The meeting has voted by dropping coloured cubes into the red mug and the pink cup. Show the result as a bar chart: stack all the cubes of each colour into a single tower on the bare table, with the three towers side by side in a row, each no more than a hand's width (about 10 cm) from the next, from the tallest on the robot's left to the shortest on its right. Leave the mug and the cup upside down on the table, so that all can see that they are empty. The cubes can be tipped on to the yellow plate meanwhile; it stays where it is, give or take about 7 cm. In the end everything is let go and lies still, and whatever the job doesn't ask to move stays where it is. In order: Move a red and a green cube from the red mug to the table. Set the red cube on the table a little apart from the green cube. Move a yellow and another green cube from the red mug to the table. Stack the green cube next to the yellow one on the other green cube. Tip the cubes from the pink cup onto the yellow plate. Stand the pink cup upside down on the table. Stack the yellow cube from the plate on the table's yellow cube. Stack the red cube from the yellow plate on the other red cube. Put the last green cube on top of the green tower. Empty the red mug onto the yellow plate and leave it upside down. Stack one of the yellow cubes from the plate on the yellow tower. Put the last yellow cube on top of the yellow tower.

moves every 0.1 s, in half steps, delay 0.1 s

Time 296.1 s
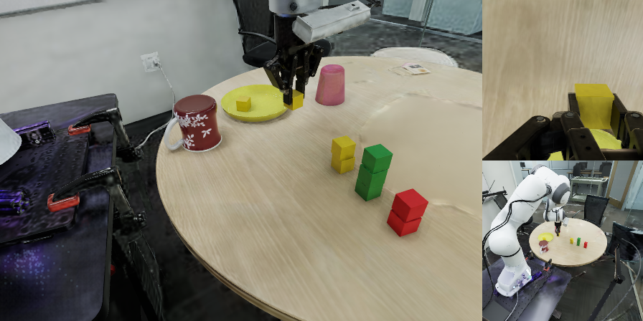C539 R520577390501600504417503445030e453437326

R531472408492510503490
R531472408491510504490e479474490
R530472413491510504490e481476494
R532474412491512504490
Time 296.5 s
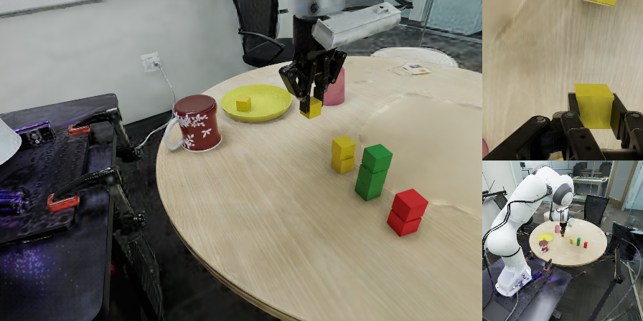C539 R527576378501600504413503451030e452437322

R529474419492512503490
R525476427493510505490
R517478437493508505490
R512486450493510505490
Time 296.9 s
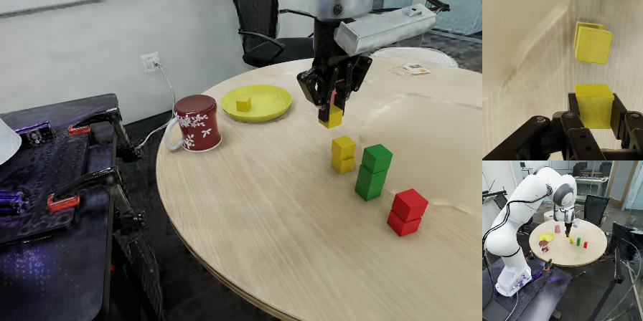C539 R534575367502600503410503457030e452437319

R507490461495510506490
R503494469495510506490
R502496474495510506490
R501496477495510506490
